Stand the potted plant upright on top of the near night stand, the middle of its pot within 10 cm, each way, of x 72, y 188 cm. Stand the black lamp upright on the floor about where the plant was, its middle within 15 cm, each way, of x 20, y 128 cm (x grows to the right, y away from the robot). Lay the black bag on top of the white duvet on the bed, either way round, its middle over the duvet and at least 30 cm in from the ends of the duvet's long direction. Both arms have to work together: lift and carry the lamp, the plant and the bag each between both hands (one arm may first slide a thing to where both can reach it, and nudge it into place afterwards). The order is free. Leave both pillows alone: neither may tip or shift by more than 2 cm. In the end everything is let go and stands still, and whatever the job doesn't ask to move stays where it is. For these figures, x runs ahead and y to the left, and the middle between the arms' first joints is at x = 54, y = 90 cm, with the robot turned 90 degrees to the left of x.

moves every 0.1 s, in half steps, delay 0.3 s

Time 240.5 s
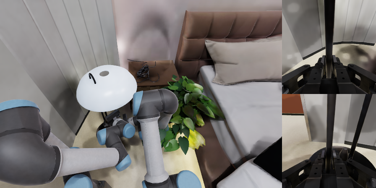C547 R443751380408535483482501598012 L442709382439550562571501570013

R482532479502488504490 L488546477498490500490
R480534480502488504490 L486546477498490500490
R480534480502488504490 L486548477500490500490
R480534480502488504490 L486548477500490500490
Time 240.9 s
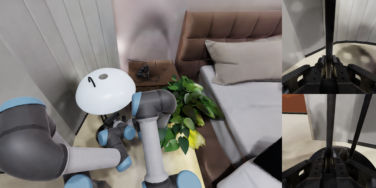C547 R442756378409535479478501598012 L440714380437550559569501573013

R482530481500490504490 L488542479500490500490
R482530483500490504490 L488542479500490500490
R482530483500492504490 L488542479500490500490
R482532483500490504490 L488544479498490500490
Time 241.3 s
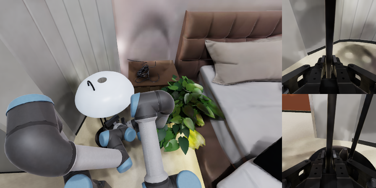C547 R440761376410535475473501596013 L439719378434550556565501576013

R482534483502490504490 L488546479498490500490
R482536483503490506490 L488548479498492500490
R482536483503490506490 L488548479500492500490
R482536483502492504490 L488548479500492500490
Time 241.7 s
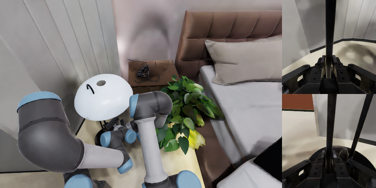C547 R439765374411535472470502595013 L438723376432550554563501578013

R483536485500492504490 L490548481500492500490
R485536487500492504490 L490548483500492500490
R485536489500494504490 L491548485500492500490
R485534491500494504490 L493546485500494498490
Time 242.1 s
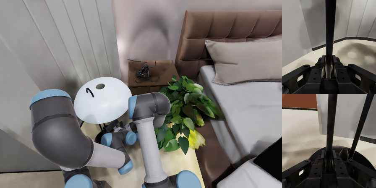C547 R438771372412535468467501594013 L436728374430550552560501580013

R485530491502494504490 L493542487500494498490
R487526493502496504490 L493538487
R490524495502496504490 L495536490
R490520497 L497534492
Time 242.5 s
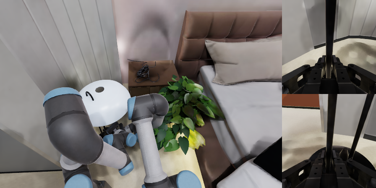C547 R437777370413535465464501593013 L435734372429550549557501582013

R492518499 L497530494
R492516501 L500528496
R492514501 L500526496
R492512503 L500524496
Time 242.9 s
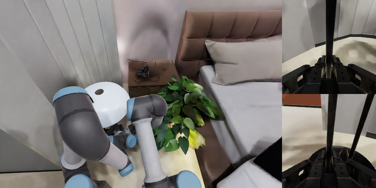C547 R436780369413535464462501593013 L435738371428550549557501582013

R492506503 L500518496
R492504503 L500516498
R492504503 L500516498
R492502503 L500514498
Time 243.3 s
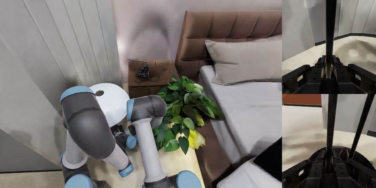C547 R436783369414535464462501592013 L435741371428550548556501583013

R492502503 L500514498
R492502503 L500514498
R492500503 L500512498
R492500503 L500512498
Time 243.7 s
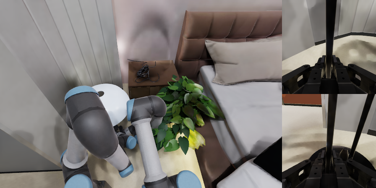C547 R436785369414535464462501592013 L435742371428550548556501583013

R492500503 L500512498
R500500500500500500490 L500500500
hold
R500500502 L500490496
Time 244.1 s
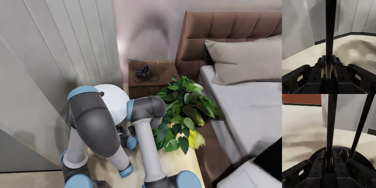C547 R436785369414535464462501592013 L435743371428550548557501582013

R500488500 L500480496
R500488500 L500470498
R502488500 L502462500
R502492498 L500458500
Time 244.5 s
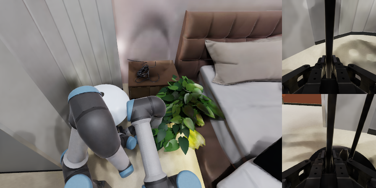C547 R436785369414535464462501592013 L434743371428550548556502583013

R503488494 L500454502
R505484492 L500452504
R505478490 L500452504
R507474487 L500450504
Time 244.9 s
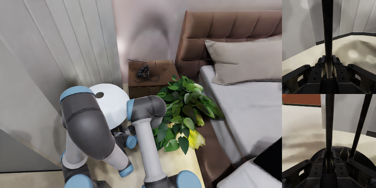C547 R436783370413535464462500592012 L435740370428551547556502583012

R507472487 L500450504
R505468490 L500444504
R502458496 L500446504
R502470498 L502458504
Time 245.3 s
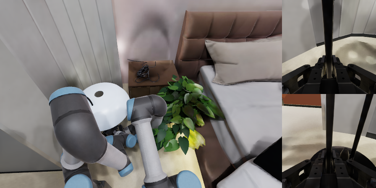C547 R436780369414535464462501592012 L434737370428551547556502583012

R502482496 L503472506
R500486500 L502474504
R500490500 L503480506
L503486506
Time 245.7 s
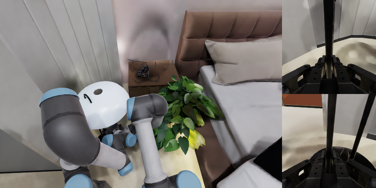C547 R437776368414535464462501592013 L434732370428551547556502583012

L503490506
R502502496 L503492506
R502504496 L503492506
R502504496 L503492506
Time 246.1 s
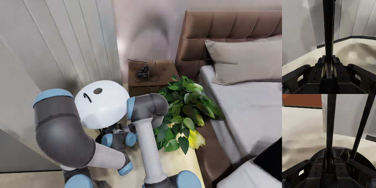C547 R436775368414535464462501592013 L434731370428551547556502583012

R502504498 L502500504
R502504498 L504506502
R502506496 L506514501
R502508498 L506518499
R500506498 L504518498
R498508500 L504520498
R496508500 L502520498
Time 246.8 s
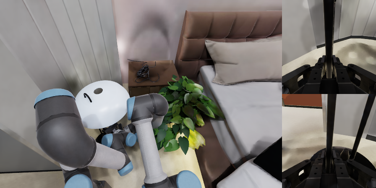C547 R437775368414536464462501592013 L435731370428551548556502583012

R496506502 L502516500
R494504505 L500516500
R494504505 L500514500
R495504506 L500514500
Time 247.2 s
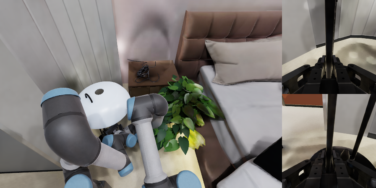C547 R437778367414536463461502592013 L435734370428550548556501583013

R495504506 L500514500
R495504506 L500514500
R495502506 L500512498
R495502506 L500512498
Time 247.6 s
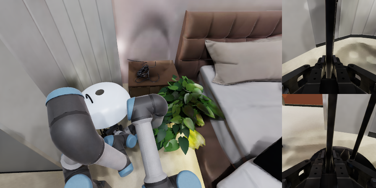C547 R437779367414536463461502592013 L435735370428550548556501583013

R495500506 L500510498
R495500506 L500510498
R495500506 L500510500
R495500506 L500510500
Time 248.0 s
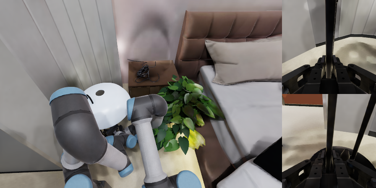C547 R437780367414536463461503592013 L435736370428550548556501583013

R495500506 L500510500
R495498506 L500508500
R495498506 L500508498
R494498505 L500508498
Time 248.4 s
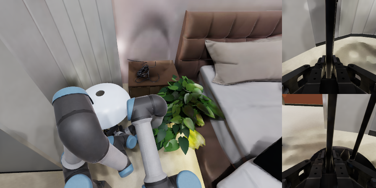C547 R437781367414536463461503592013 L435738370428550548556501583013

R495498506 L500508498
R494500505 L500510498
R495500506 L500510500
R495498506 L500508500
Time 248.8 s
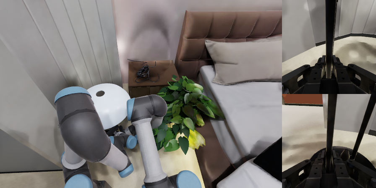C547 R437782367414536463461503592013 L435738370428550548556501583013

R495496506 L500506500
R495494506
R495492506
R494492505
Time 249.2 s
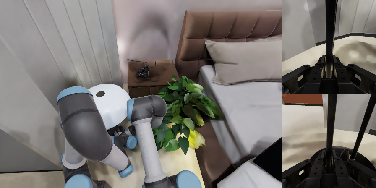C547 R437783367414536463461503592013 L435739370428550548556501583013

R494492505
R495492506
R495492506
R494492505
R494496505 L500504498
R494500505 L500504498
R494502505 L500506498
R494504505 L500506498
R494504505 L500506500
R496506504 L500506500
R496506502 L500506500
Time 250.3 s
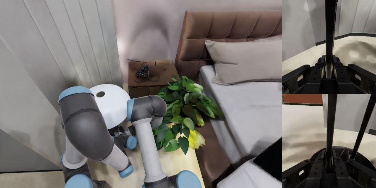C547 R437784367414536463462502592013 L435740370428550548556501583013

R496506502 L500506500
R496506502 L500508500
R496508502 L500508500
R496506502 L500508500
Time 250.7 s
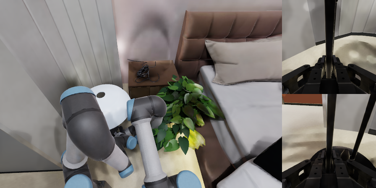C547 R437784368414536464462502592013 L435741370428550548556501583013

R496506500 L498508500
R498506500 L498508500
R498506500 L498508500
R500500500500500500490 L500500500
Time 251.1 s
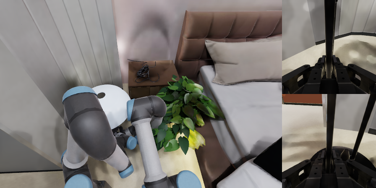C547 R437785368414536464462502592013 L435742370428550548556501583013

hold
L500490502
L500480502
L500470502
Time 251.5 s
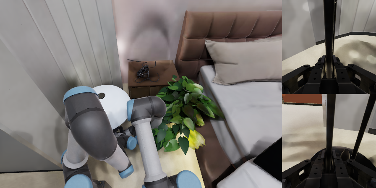C547 R437786368414536464462501592012 L435742370428551548556502583012

R500500498 L500462502
R500500498 L500452502
R500490498 L500442502
R500480498 L500432504
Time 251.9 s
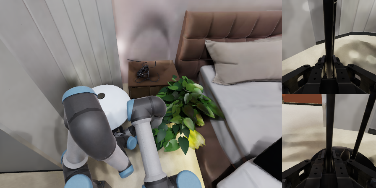C547 R437785368414536464462501592012 L435741369428551548556502583012

R498478502 L502420498
R493478511 L503410494
R493476511 L504412498
R493468509 L504404498
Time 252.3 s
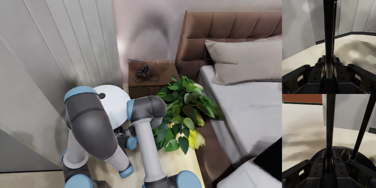C547 R437786368414536464462502592012 L435742369428551548556502583012

R491464511 L505388492
R491464509 L503384492
R491468509 L503388492
R495480506 L501400492
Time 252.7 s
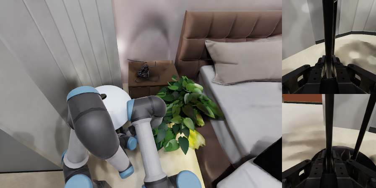C547 R437786368415537463461502592012 L436743369428550548556502583012

R493478509 L501400492
R495482506 L501402492
R493480509 L501400490
R495484506 L501404492
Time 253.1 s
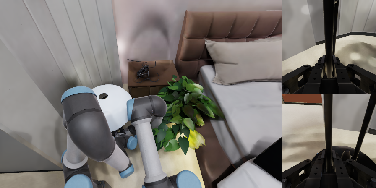C547 R437784368415537463461503592012 L436741370428550548557502582012

R493484509 L501404490
R493482509 L501404492
R491480511 L501400490
R493482511 L501402492
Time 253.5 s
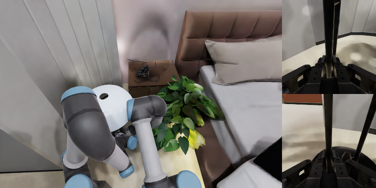C547 R437784368415537463461503592012 L436741370428550548557502582012

R491480511 L501398490
R493482511 L501406492
R493484511 L501410492
R495488508 L499412492
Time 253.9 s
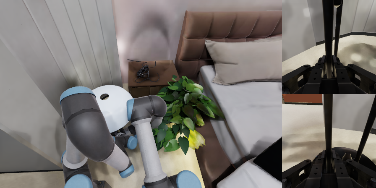C547 R437783368415537463461503592011 L436740369428550548556502583012

R493482511 L499406490
R493482511 L499406492
R493484511 L499408490
R495484510 L499412492
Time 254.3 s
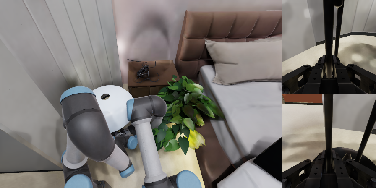C547 R437784368415537463461503592011 L436740370428550548556503582012

R493482511 L499410492
R493482511 L499410492
R493480513 L499406490
R493480513 L499410492
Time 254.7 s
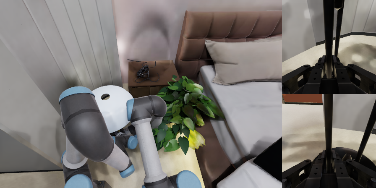C547 R437784368415537463461503592011 L436740370428550548556503582012

R493482511 L497412492
R495486510 L497414492
R493482511 L497408490
R493480511 L499404490
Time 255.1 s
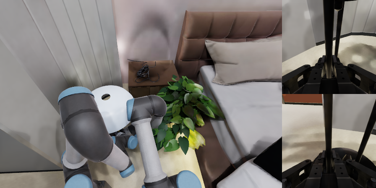C547 R437784368415537463461503592011 L436740370428550548557503582012

R493480509501502506490 L499400490
R493480507501502506524 L499398488502498496524
R500500500500500500524 L500500500500500500524
R500500500500500500524 L500500500500500500524
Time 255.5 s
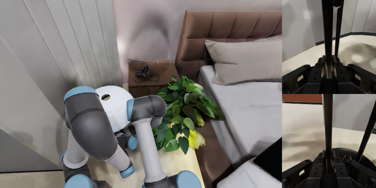C547 R437783369415537463461503592011 L436741370428549548557503582012

R498500502500500500524 L502482496500500498524
R498500500500500500515 L502480496500500498519
L502482496500500498505
R506502503 L505488492
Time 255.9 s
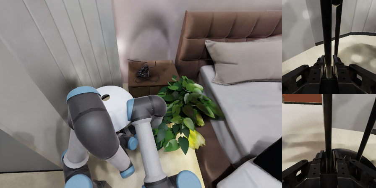C547 R437783369415537463461502592035 L436742370428549549557503582030

R512504505 L509494487
R519506506 L513498485
R523506510 L517500482500498498500
R525506510 L517502484
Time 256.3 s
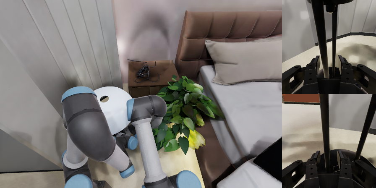C547 R437784369415537463461502592035 L437740370428549549557503582036

R523506508 L517502484
R523506508 L515502487
R516504505 L511500489
R516504505 L511500491
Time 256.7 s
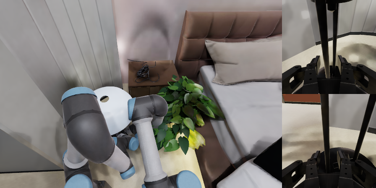C547 R439784370415537463461502592035 L439740368428550548557503582036

R514504505 L509500491
R514504505 L509500491
R514504505 L509500491
R512504503 L509500491500498498500
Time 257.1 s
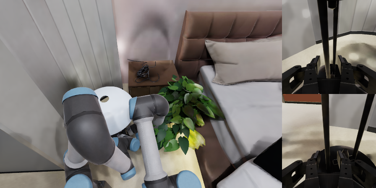C547 R442785371415537463461502592035 L440740367428550548557503582036

R512504503 L509500491
R512502503 L507500493
R510502503 L507500493
R510502503 L505500494
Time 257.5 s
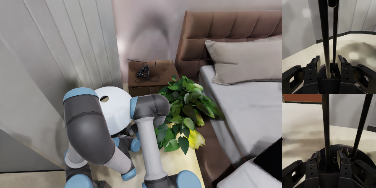C547 R443785371415537463461502592035 L442740366428550548557502582036

R510502503500500502500 L505500494
R510502503 L505500494
R510502503 L505500494
R508502503 L506500495
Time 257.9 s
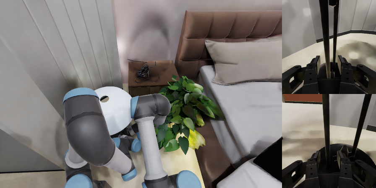C547 R444785371415537463461502592035 L442741365428550548556502583036

R508504503 L506500495
R508504503 L506500495
R508504503 L505500494
R508504503 L505500494
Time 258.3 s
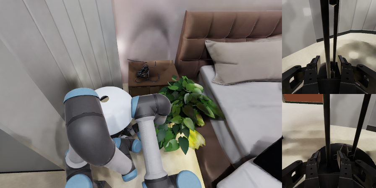C547 R445786372415537463461502592035 L443741364428551548556502583036

R506502503 L504500496
R506502501
R504502502
hold
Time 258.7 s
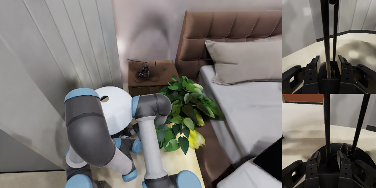C547 R446786372415537463461502592035 L444741364428551548556502583036

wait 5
R494492497 L498502500
R488484495 L496504500500500498500
R483478491 L494506501
R481474490 L492508501
R477480488 L490508501
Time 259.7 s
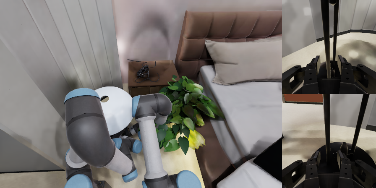C547 R446786372415537463461502592035 L444741364428551548556502583036

R475486486 L490508501
R475492486 L490508501498500498500
R475496486 L490508501
R477500486 L490508501
